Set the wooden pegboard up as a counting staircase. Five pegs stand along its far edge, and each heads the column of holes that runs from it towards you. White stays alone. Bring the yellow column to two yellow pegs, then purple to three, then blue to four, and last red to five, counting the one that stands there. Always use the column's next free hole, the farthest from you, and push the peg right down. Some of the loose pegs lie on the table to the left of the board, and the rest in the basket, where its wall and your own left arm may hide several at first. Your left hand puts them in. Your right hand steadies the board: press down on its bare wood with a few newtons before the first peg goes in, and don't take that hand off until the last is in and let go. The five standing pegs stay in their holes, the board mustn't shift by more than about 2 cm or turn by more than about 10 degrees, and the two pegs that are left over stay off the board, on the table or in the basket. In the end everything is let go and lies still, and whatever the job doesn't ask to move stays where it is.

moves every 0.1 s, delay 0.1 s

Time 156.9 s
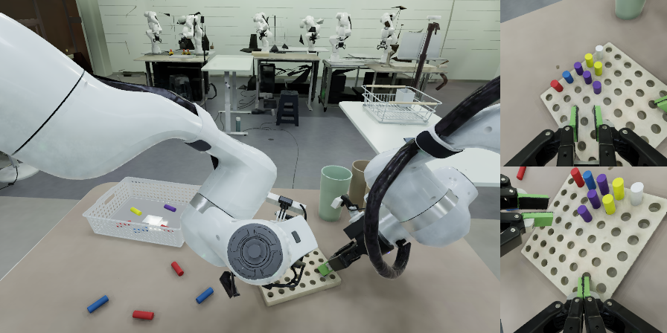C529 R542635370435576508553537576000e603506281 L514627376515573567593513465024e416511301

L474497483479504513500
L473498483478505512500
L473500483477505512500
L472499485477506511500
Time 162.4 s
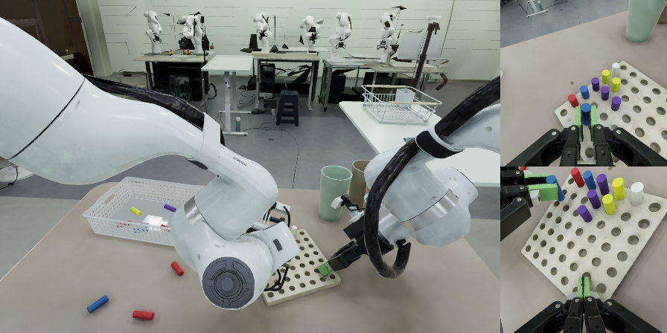C529 R542635370435576508553537576000e603506281 L511626386522552583595509469012e417512303

L511508516510502488490
L505502510505500494490
L502498504503500498490
L502495499
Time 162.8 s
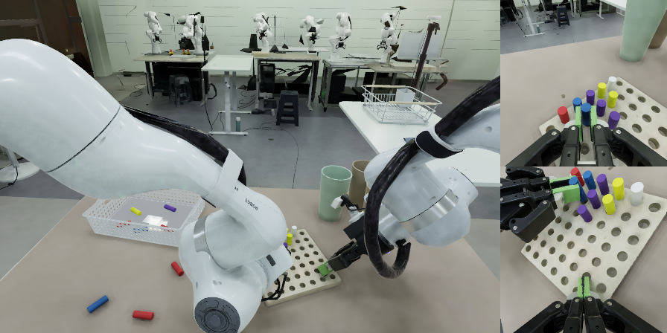C529 R542635370435576508553537576000e603506281 L514629391530538588595500468012e421516310

L500495501
L499497501
L499497501
L500498500
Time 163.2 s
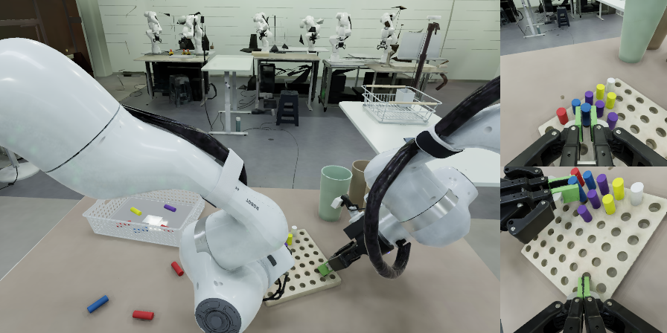C529 R542635370435576508553537576000e603506281 L514629390530538588595500468012e422516309

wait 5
L500501501
L500503501499500499490
L500506501
L501508500
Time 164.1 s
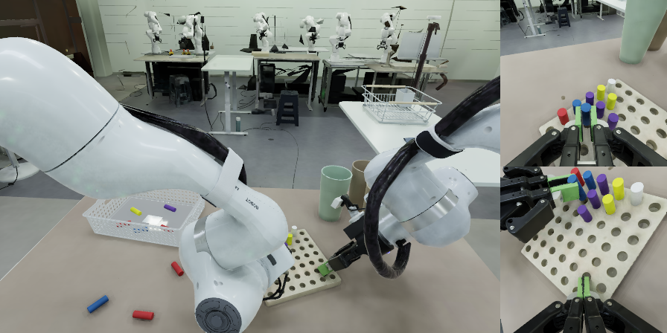C529 R542635370435576508553537576000e603506281 L514629391529538588595500469012e422516309

L502506501
L502505501
L502507500
L502507500
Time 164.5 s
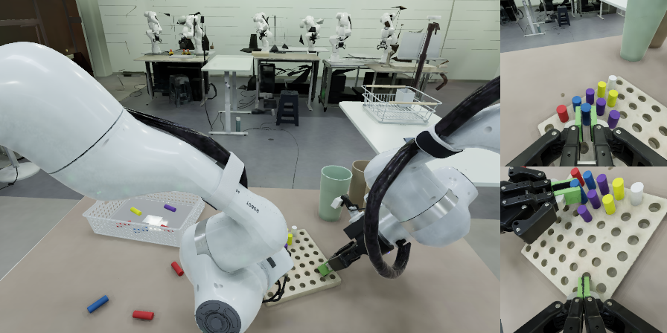C529 R542635370435576508553537576000e603506281 L514631391529538588595499468012e422517311

L502506501
L502505501
L502504501
L502503501
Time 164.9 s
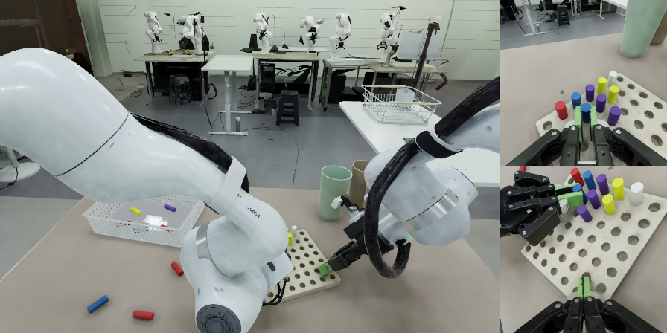C529 R542635370435576508553537576000e603506281 L514633391529538588595500469012e423518312

L502501500
hold
hold
hold
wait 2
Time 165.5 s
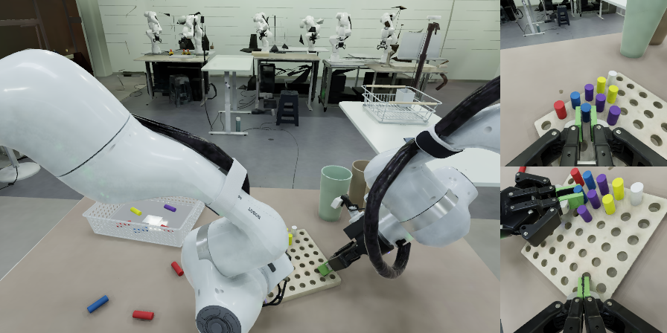C529 R542635370435576508553537576000e603506281 L514633391530538588595499468012e423518312

hold
hold
L500500500500500500514
L500500500500500500512
L500499500500500500511
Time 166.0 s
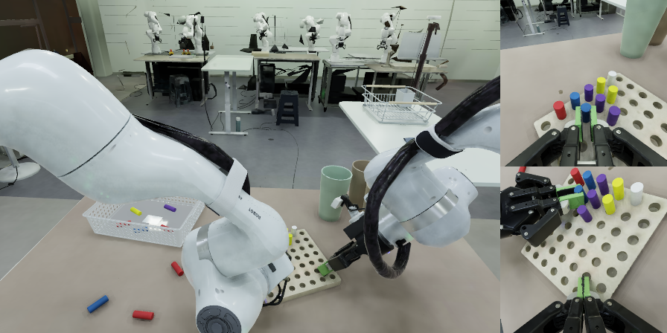C529 R542635370435576508553537576000e603506281 L515633391530538588595499468017e423518312

L500498501
L497494496496500504500
L493492490492499508500
L481484483487498513500
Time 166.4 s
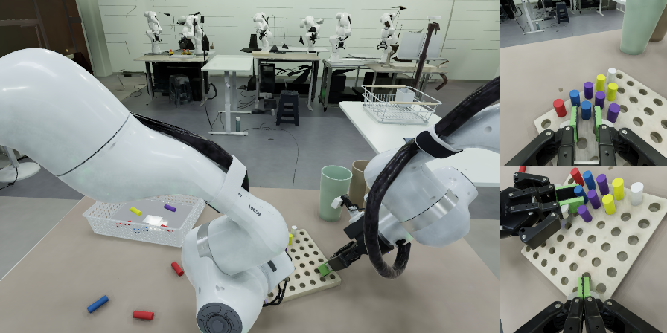C529 R542635370435576508553537576000e603506281 L514633389528542586595502468023e422517310

L471483479484497517500
L455486474481498518500
L447487473481499517500
L443493474481499515500
